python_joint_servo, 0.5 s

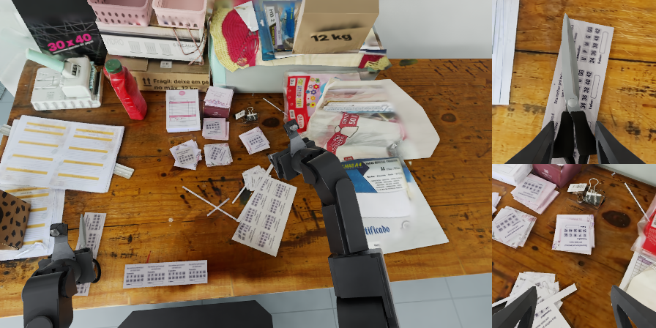R joints -22 30 9 -86 -38 21 60, 522 -277 110, 63 32 -71, 45 -89 0, 64. L joints -12 -18 -15 120 8 28 -73, 307 229 37, 52 5 -85, 9 -100 0, 35. Camera 148 -87 821, 44 -12 -89, -9 -99 8
right.servo_j([-0.386, 0.519, 0.155, -1.499, -0.656, 0.367, 1.049])
right.gripper.move(0.064)
left.servo_j([-0.209, -0.322, -0.262, 2.101, 0.135, 0.481, -1.283])
left.gripper.move(0.035)

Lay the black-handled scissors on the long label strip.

right.gripper.move(0.065)
left.servo_j([-0.215, -0.320, -0.264, 2.070, 0.149, 0.477, -1.266])
left.gripper.move(0.055)
